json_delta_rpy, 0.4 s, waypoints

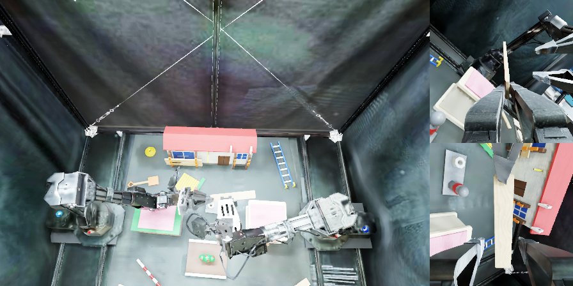R 11 -65 284, 67 -6 -74, 74 17 65, 37. L 47 3 229, 8 -99 14, -67 5 74, 5. Camera -216 4 1238, 43 -1 -90, 2 -100 2

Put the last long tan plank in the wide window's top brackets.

{"right": {"position": {"x": -3.5, "y": -109.6, "z": 22.0}, "rotation": {"roll": 15.4, "pitch": 21.4, "yaw": 3.3}, "grip": 0.59}, "left": {"position": {"x": 71.8, "y": 84.4, "z": -12.3}, "rotation": {"roll": 2.8, "pitch": -26.1, "yaw": 3.7}, "grip": 0.00}}
